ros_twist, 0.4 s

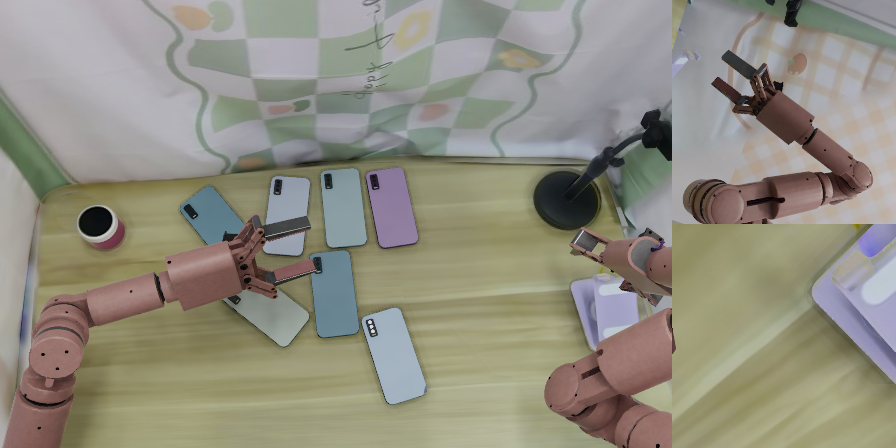R 404 -399 129, 29 -2 -96, -57 -80 -15, 80. L 407 29 228, 31 -95 -7, 37 5 93, 81. Camera 144 -2 1015, 35 0 -94, 0 -100 0

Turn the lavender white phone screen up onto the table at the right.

right_twist: {linear: {x: -0.001, y: 0.197, z: -0.011}, angular: {x: -0.12, y: 0.02, z: 0.38}}
right_gripper: {position: 0.080}
left_twist: {linear: {x: 0.000, y: 0.000, z: 0.000}, angular: {x: 0.00, y: 0.00, z: 0.00}}
left_gripper: {position: 0.081}
